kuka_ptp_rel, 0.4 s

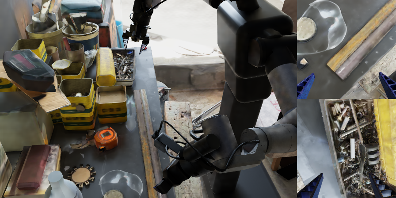R joints -94 -82 80 -101 -92 72 -124, 451 -296 150, 26 4 -97, 95 -20 25, 74. L joints -4 69 21 -81 94 82 145, 378 465 100, 42 -40 -82, -68 -74 2, 103. Camera 471 980 784, -6 -80 -60, -100 8 0

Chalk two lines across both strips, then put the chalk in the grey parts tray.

END
